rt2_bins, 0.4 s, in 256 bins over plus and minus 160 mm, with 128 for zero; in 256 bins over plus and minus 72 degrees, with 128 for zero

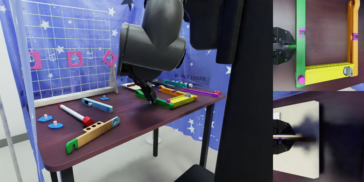R 510 -83 39, -1 24 -97, -100 1 1, 10. L 203 80 26, -1 -50 -87, -100 1 0, 15. Camera -332 594 281, 76 -59 -27, -61 -79 -1

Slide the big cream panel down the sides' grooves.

0 112 138 136 121 128 67 255 128 128 128 128 128 128 255
